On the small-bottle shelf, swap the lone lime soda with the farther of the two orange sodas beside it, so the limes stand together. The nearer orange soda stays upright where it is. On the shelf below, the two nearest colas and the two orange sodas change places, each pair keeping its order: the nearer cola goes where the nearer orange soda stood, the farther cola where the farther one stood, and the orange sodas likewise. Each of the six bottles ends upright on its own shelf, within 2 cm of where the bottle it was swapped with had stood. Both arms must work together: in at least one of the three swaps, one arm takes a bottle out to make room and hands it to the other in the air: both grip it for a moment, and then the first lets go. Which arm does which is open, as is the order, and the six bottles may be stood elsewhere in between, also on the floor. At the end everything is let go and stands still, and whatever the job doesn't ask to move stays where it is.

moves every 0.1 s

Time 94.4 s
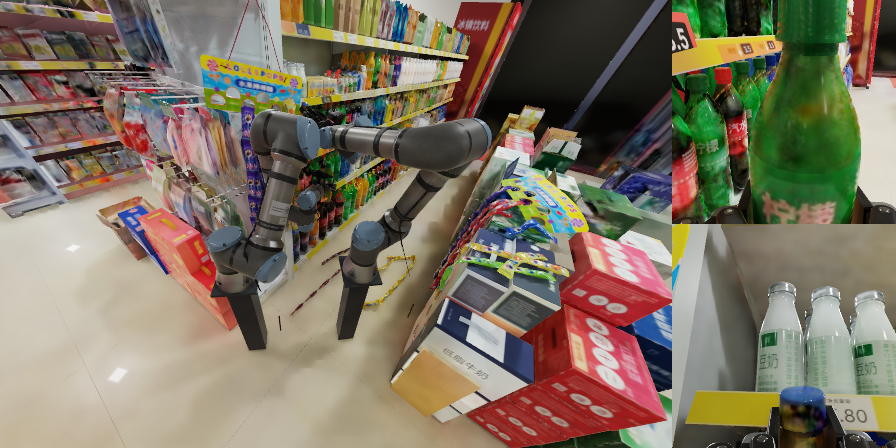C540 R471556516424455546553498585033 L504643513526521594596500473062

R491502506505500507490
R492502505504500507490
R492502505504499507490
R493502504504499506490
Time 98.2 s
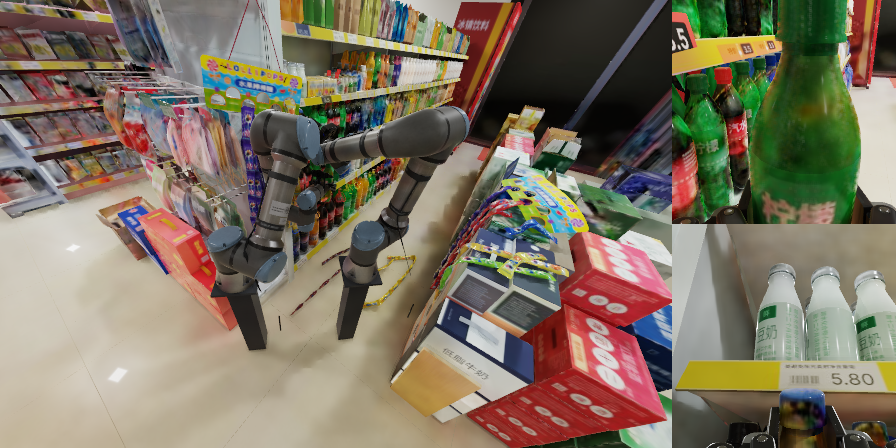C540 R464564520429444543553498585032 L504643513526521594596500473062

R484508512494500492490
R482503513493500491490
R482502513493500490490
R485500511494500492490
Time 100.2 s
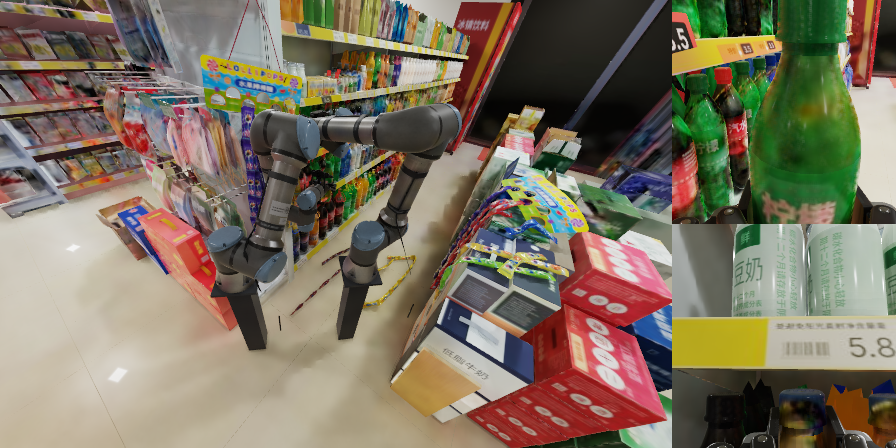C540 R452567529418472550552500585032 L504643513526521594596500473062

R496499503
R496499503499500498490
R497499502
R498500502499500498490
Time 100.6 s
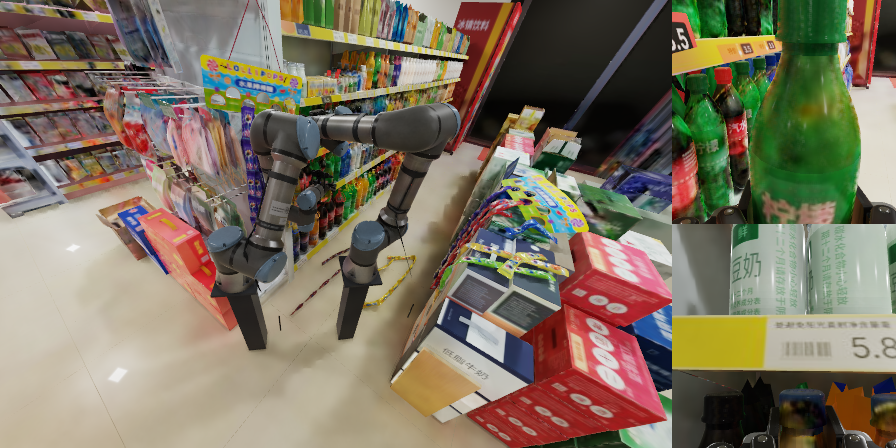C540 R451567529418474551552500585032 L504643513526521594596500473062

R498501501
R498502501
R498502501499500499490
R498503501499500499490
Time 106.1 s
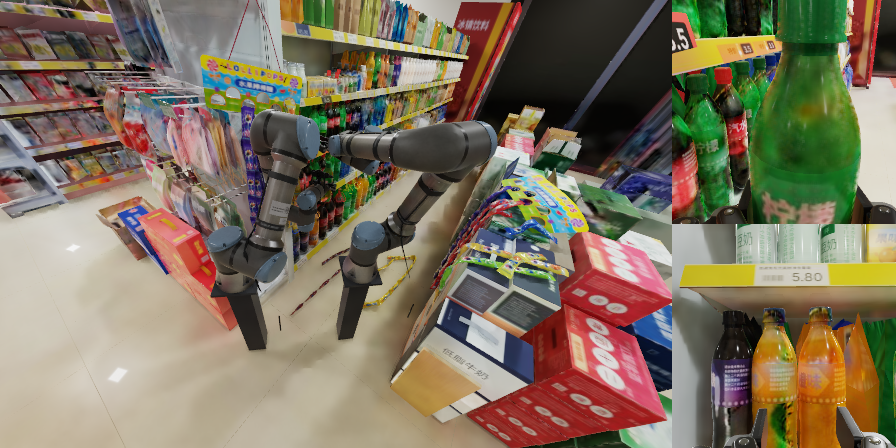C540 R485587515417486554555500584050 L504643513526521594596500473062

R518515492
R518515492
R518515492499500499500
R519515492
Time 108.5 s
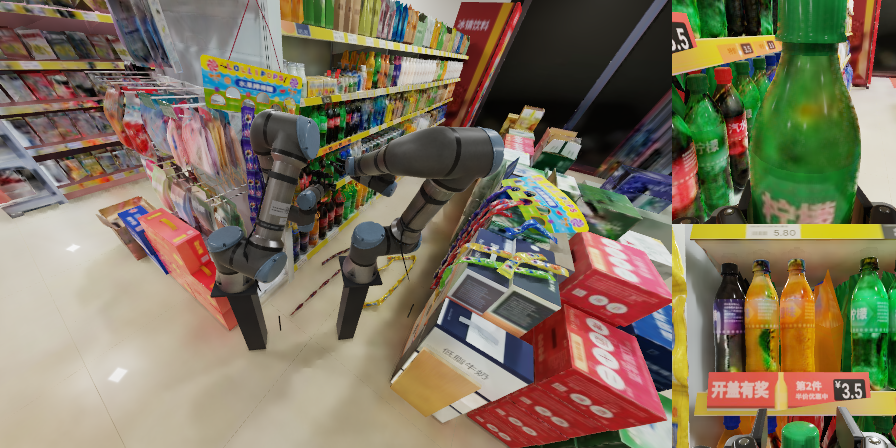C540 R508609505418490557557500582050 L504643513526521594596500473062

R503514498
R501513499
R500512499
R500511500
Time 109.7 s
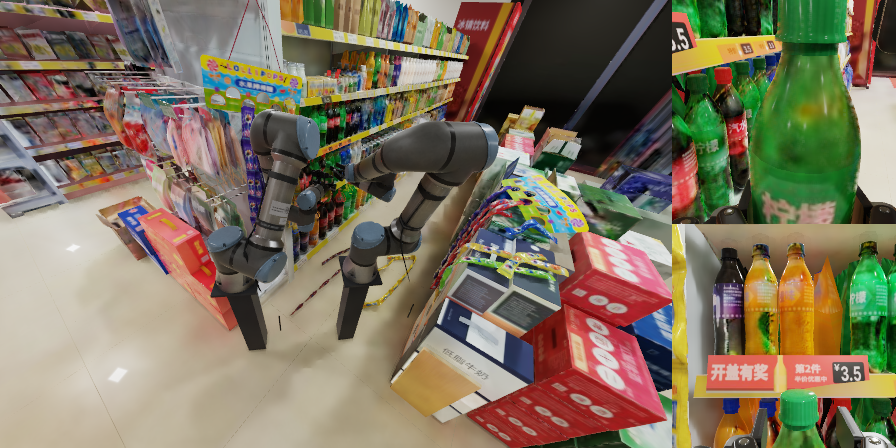C540 R509616505418490557557500582050 L504643513526521594596500473062

R500504499
R500504499
R499504500
R499504500
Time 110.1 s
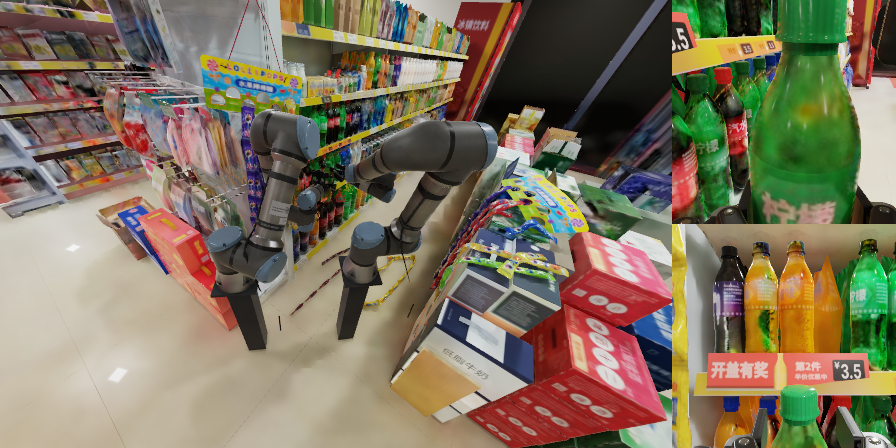C540 R509617505418490557557500582050 L504643513526521594596500473062

R499504500
R499504500
R500505500
R500505500
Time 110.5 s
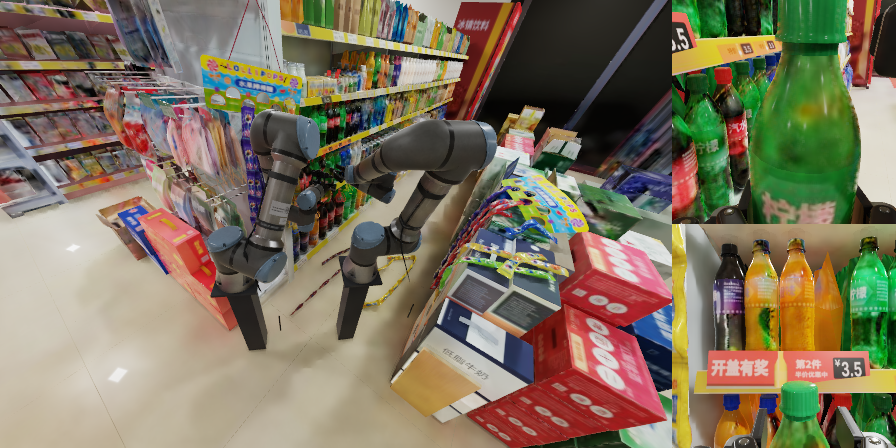C540 R509618505418490557557500582050 L504643513526521594596500473062

R500505500
R500504500
R500502500
hold
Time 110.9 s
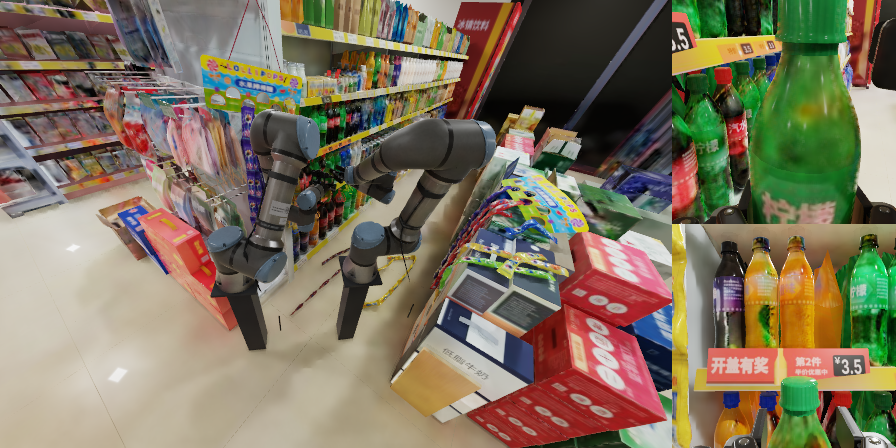C540 R509619505418490557557500582050 L504643513526521594596500473062

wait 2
R497500502
R495500503
R492500505
R491500506
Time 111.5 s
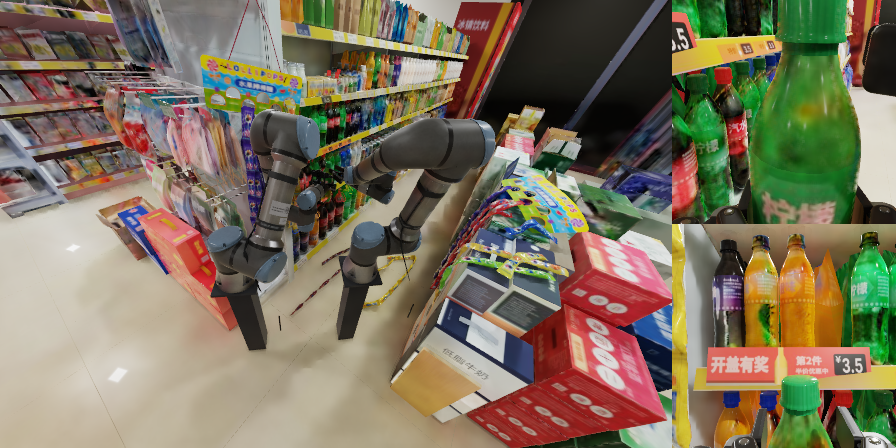C540 R508619506418490557557501582050 L504643513526521594596500473062

R491499507
R492499507
R492498506
R493498505
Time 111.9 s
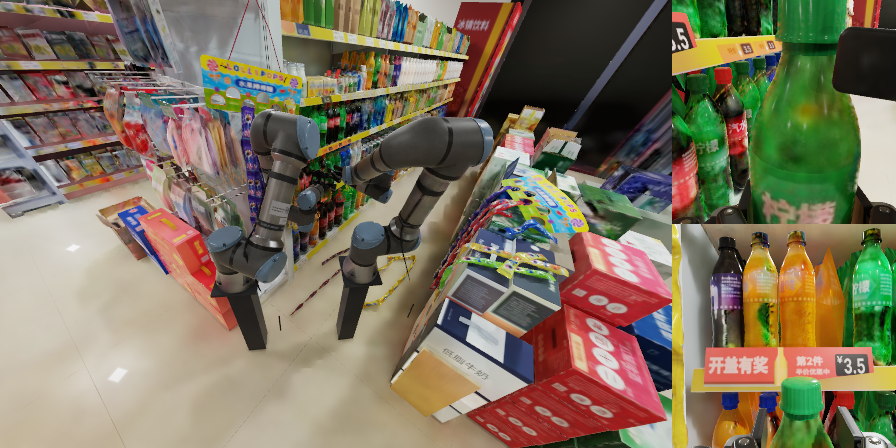C540 R506619507418490557557501582050 L504643513526521594596500473062

R494498505
R494499505
R496499504
R496499503
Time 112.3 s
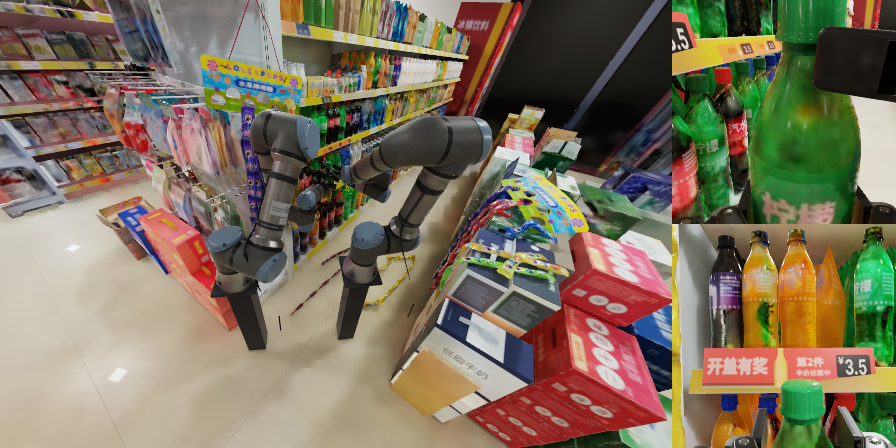C540 R504619508418490557557501582050 L504643513526521594596500473062

R496498503
R496498503
R496498503
R496499503
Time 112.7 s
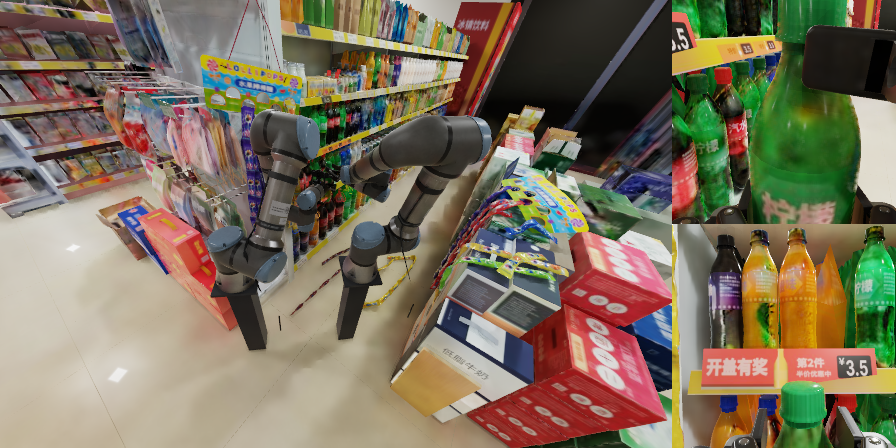C540 R503619508418490557557501582050 L504643513526521594596500473062

R496499503
R496499503
R496499503
R497498503
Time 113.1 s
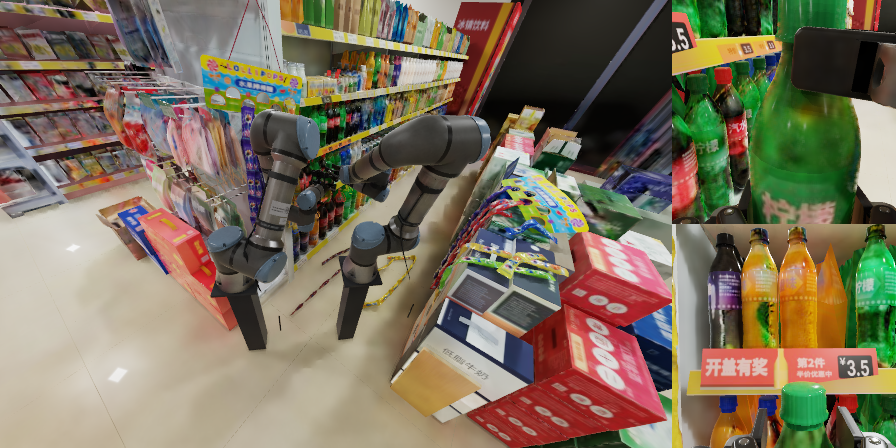C540 R503619509418490557557501582050 L504643513526521594596500473062

R497498503
R497498503
R497499503
R497499503500500500460
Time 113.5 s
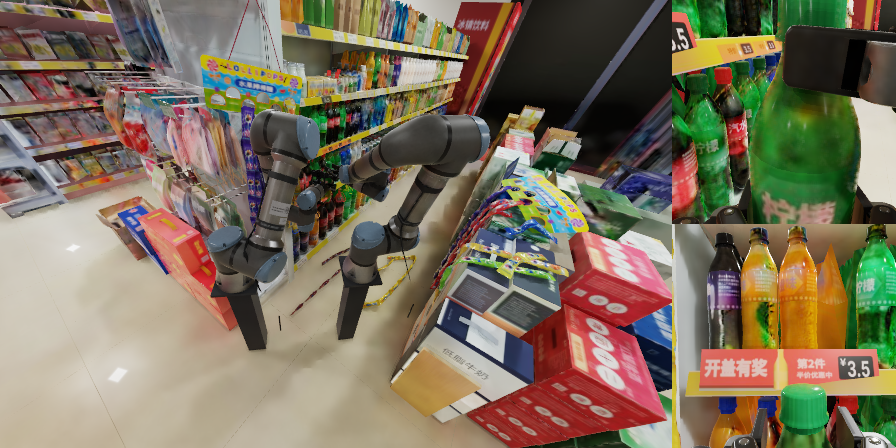C540 R502619509418490557557501582050 L504643513526521594596500473062

R498499502500500500460
R499499502500500500460
hold
R499499501500500500460
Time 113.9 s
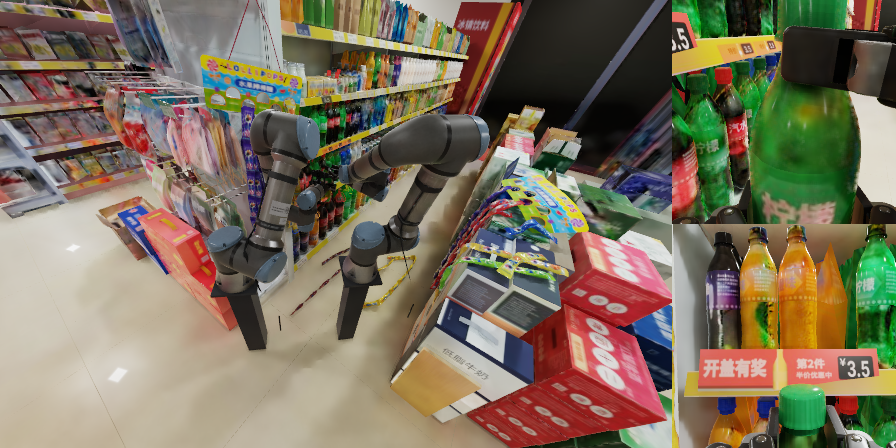C540 R502619510418490557557501582033 L504643513526521594596500473062

R499499500500500500466
R499499500500500500466
R500499500500500500466
hold
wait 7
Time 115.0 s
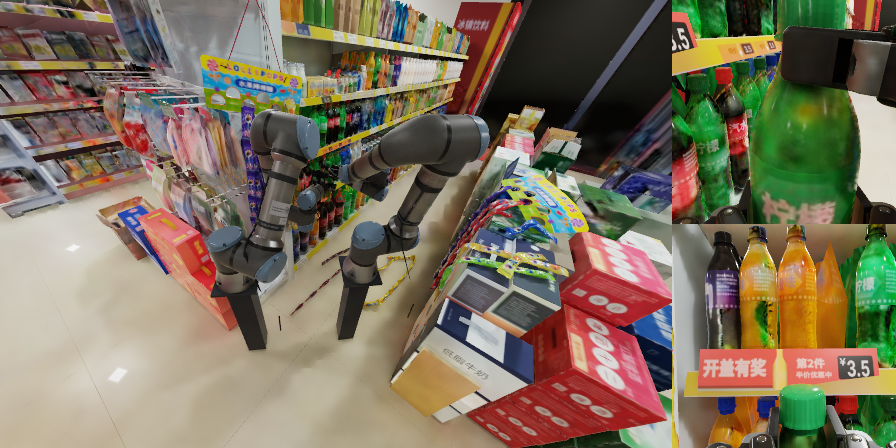C540 R502619510418491557557501582033 L504643513526521594596500473062

L500500500500501500526
L500500500500500500526
L500500500500500500526
L499501500500500500526
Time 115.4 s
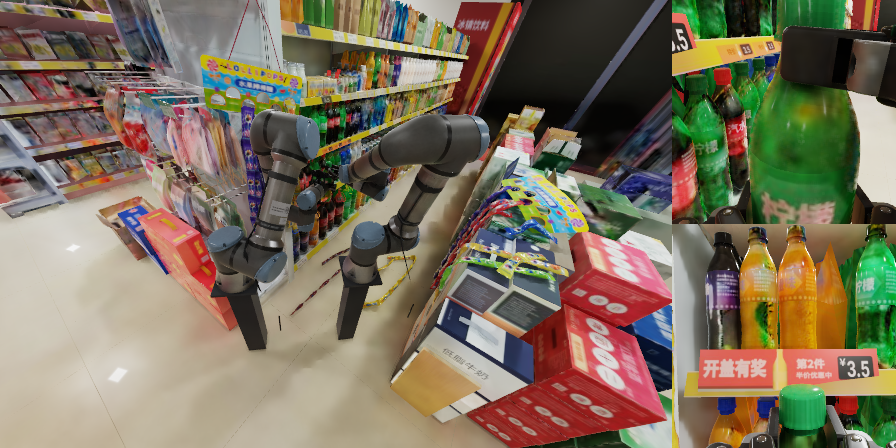C540 R502619510418491557557501582033 L504643513527521594596500473071

L499501500500500500525
L499501500500500500509
hold
hold
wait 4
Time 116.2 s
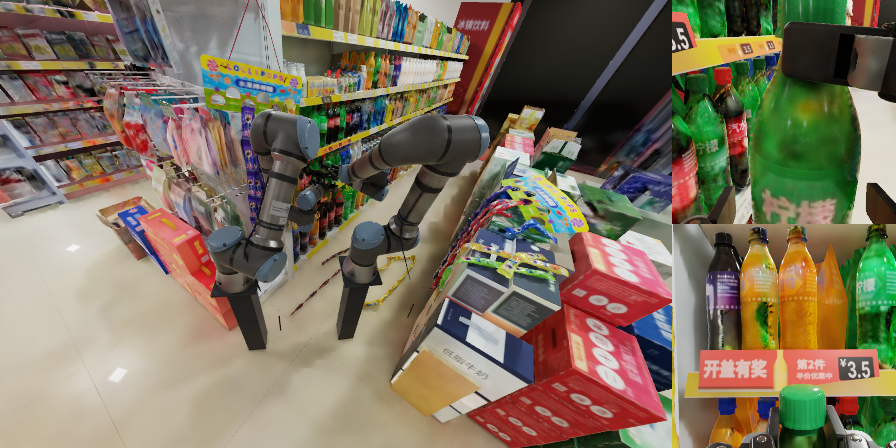C540 R502619510418490557557501582033 L504643513527521594596500473088

hold
R501495503
R503490506
R503489506
R504486507
R504484508
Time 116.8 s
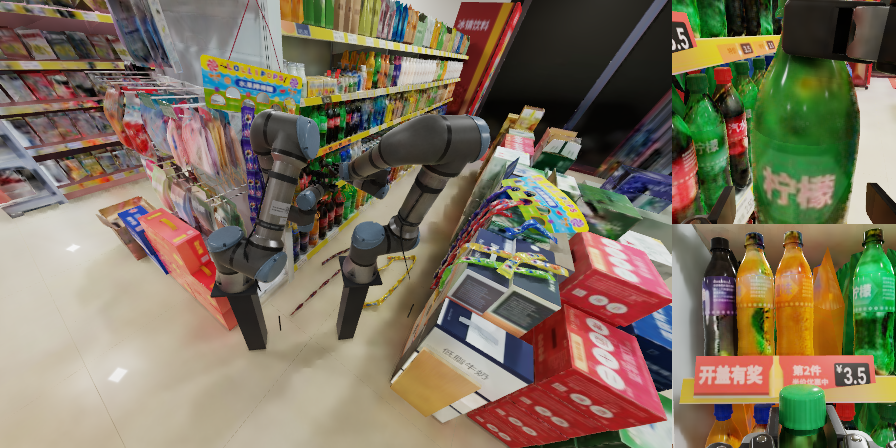C540 R502616512419490557557501582033 L504643513527521594596500473088

R505482509
R505480510
R506479510
R506479510
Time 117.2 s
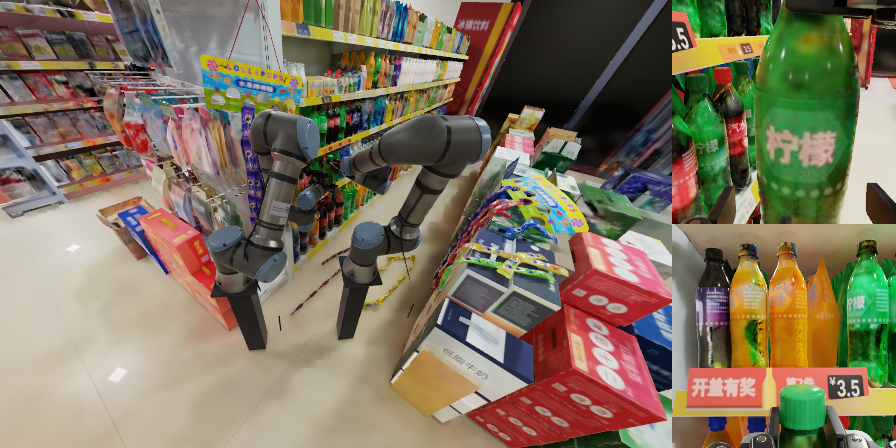C540 R503612514419490557557501582033 L504643513527521594596500473088

R505481509
R505481509
R504481509
R503480510
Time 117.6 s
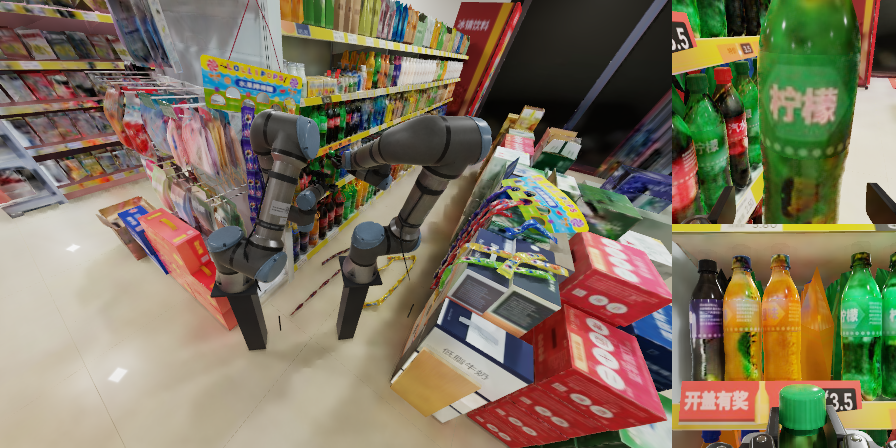C540 R505607516419490557557501582033 L504643513527521594596500473088

R503479510
R502478510501500501490
R502478510
R502478510
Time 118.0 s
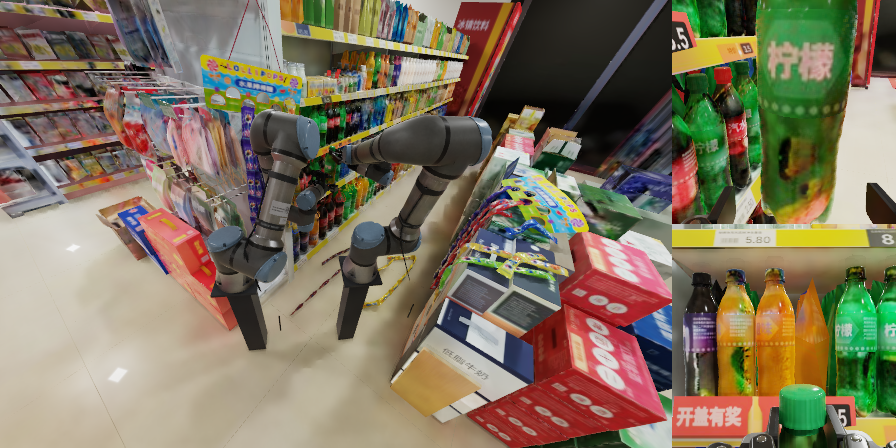C540 R505602519419490557557500582033 L504643513527521594596500473088

R502480510
R501480510
R499480510501500501490
R498480510501500502490
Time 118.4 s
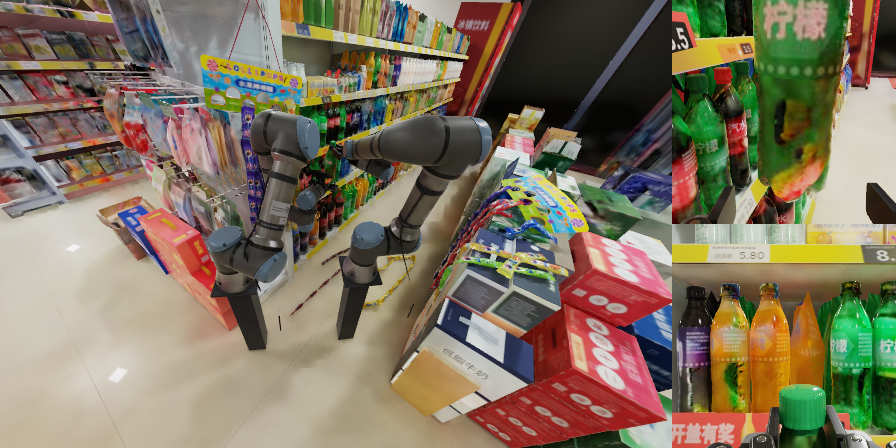C540 R505596521419489557557500582033 L504643513527521594596500473088

R497479510
R497479510501500503490
R496478510
R496478510
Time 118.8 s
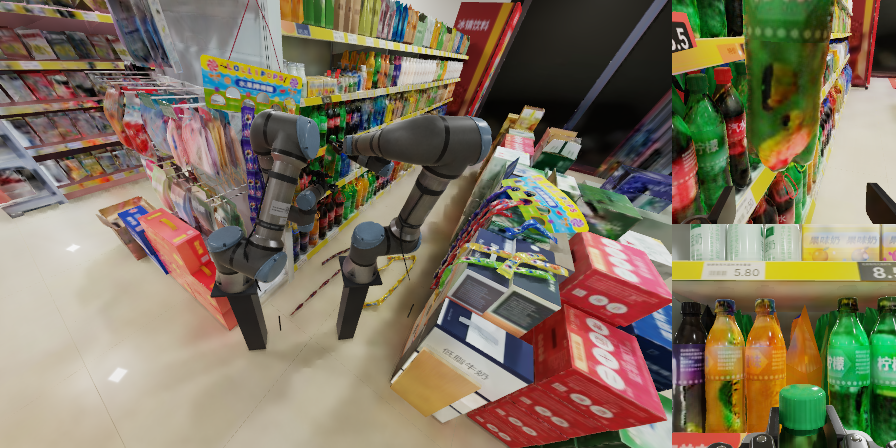C540 R505591524419486557558500582033 L504643513527521594596500473088

R496480509501500502490
R495480509
R494480509502500503490
R493480509502500503490
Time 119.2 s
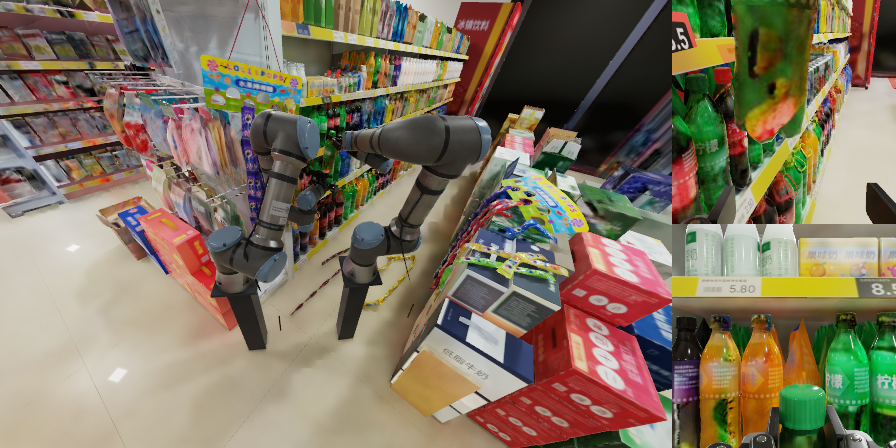C540 R503586526419484557558500582033 L504643513527521594596500473088

R493479509502500503490
R493478509502500503490
R493478509502500503490
R492478509501500503490
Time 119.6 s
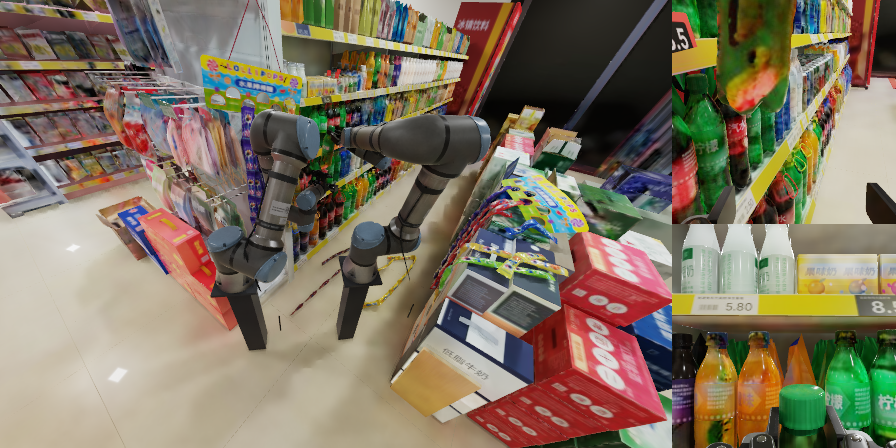C540 R502580528420481557558500582033 L504643513527521594596500473088

R493480508
R493480508501500503490
R493480508
R492480509502500503490
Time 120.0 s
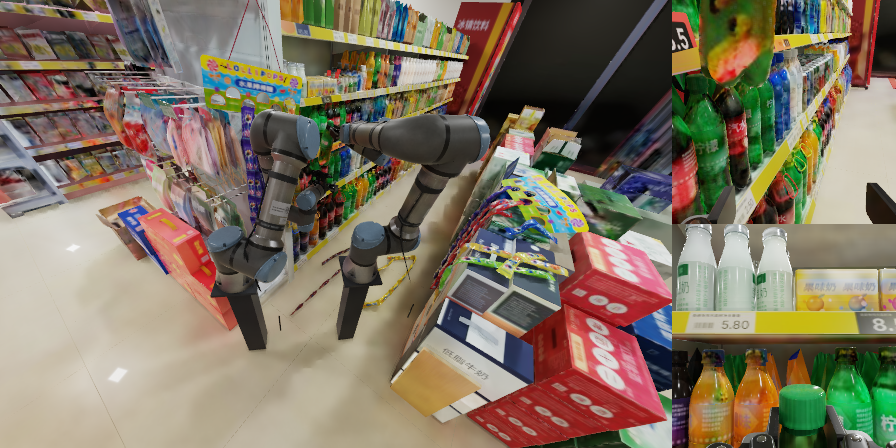C540 R500575530420479556558501582033 L504643513527521594596500473088

R492479509502500503490
R492479509502500503490
R492478509502500503490
R492478509502500503490
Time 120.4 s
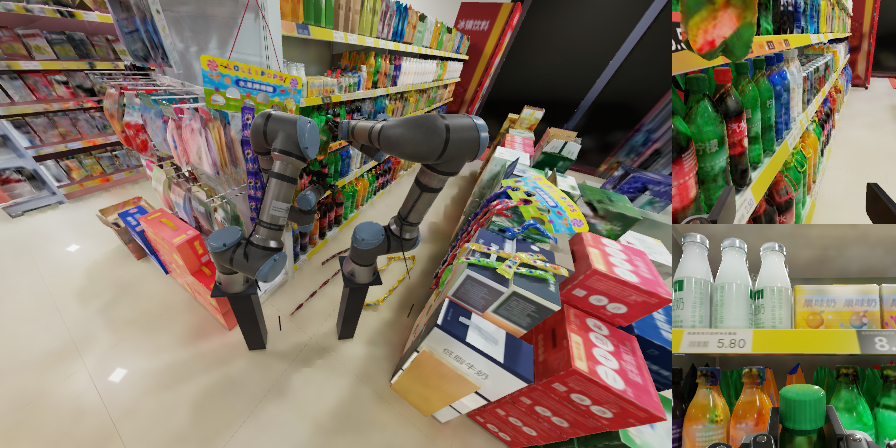C540 R498570532421476556558501582033 L504643513527521594596500473088

R493480509
R493480509502500502490
R493480509502500502490
R493480509502500503490
